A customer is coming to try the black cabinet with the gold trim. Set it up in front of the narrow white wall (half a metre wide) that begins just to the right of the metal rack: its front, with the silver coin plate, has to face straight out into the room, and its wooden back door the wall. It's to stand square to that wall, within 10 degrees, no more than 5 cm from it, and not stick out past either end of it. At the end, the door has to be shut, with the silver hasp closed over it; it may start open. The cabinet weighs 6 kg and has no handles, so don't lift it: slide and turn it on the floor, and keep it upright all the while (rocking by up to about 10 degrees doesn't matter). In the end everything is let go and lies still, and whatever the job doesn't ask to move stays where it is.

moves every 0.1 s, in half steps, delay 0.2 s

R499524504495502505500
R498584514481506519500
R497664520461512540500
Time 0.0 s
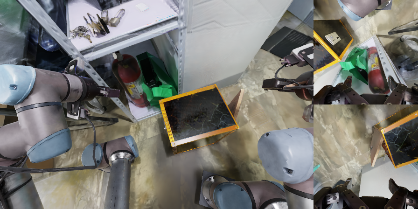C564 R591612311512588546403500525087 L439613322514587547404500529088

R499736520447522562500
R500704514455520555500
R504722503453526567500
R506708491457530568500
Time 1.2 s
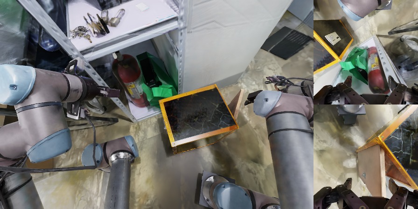C564 R591659312471595514419467548087 L439613322514587547404500529088

hold
hold
hold
hold
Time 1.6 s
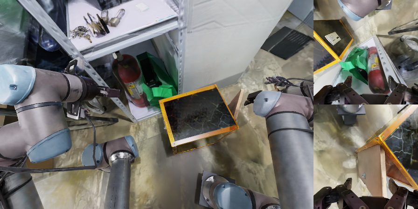C564 R591660312470594514419467549087 L439613322514587547404500529088

R500498500500500500460
R500498500500500500460
R500498500500500500460
hold
R500498500500500500460
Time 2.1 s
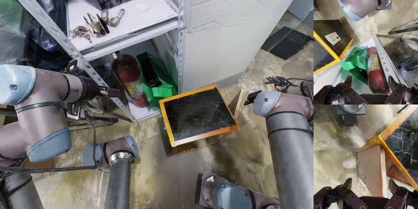C564 R591660312470594514419467549082 L439613322514587547404500529088

R500498500500500500460
R500498500500500500460
R500498500500500500460
R500500500500500500460
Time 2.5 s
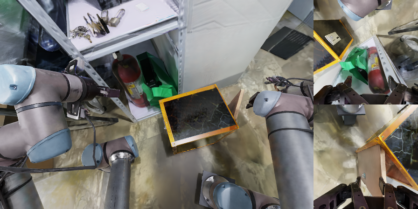C564 R591660312470594514419467549044 L439613322514587547404500529088

R500500500500500500473
R500500500500500500488
R500500500500500500493
hold
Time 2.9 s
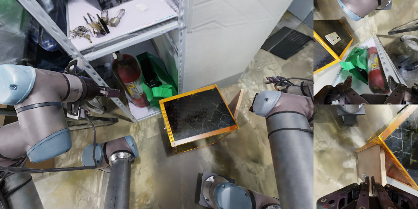C564 R591660312470594514419467549005 L439613322514587547404500529088

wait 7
R500512502
R499524506
R499536508
R496546510
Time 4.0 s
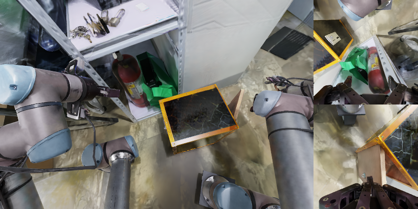C564 R591660312470594514419467549000 L439613322514587547404500529088

R496550510
R497540508
R493538507
R489538508
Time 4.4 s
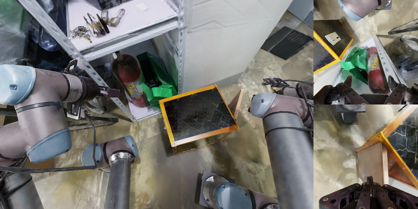C564 R591664313470594514419467549000 L439613322514587547404500529088

R487538508
R482534509
R480530511
R480522509
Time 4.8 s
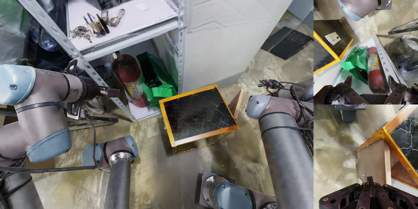C564 R590669314470594514419467549000 L439613322514587547404500529088

R483516507
R487510506
R489506506
R489506506
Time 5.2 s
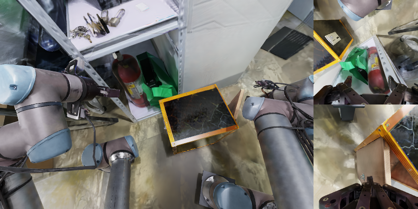C564 R588671316470594514419467549000 L439613322514587547404500529088

R491504507
R491504507
R493504507500498502500
R493504507
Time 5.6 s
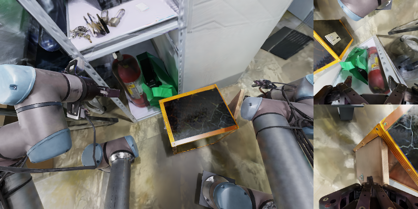C564 R586671316470594514419467549000 L439613322514587547404500529088

R494504509
R492502511
R492500513500496502500
R490500515
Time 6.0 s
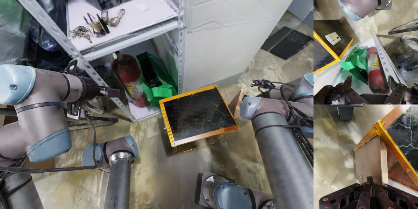C564 R586672317470594514419467548000 L439613322514587547404500529088

R487500518499496504500
R483502519499496504500
R480502523501494506500
R472502524501494506500
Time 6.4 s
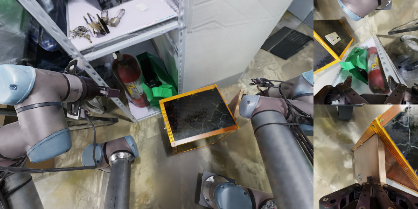C564 R584672319469594514419466547000 L439613322514587547404500529088

R466500525501492506500
R461500526499492506500
R457500525499490508500
R457500525499492508500
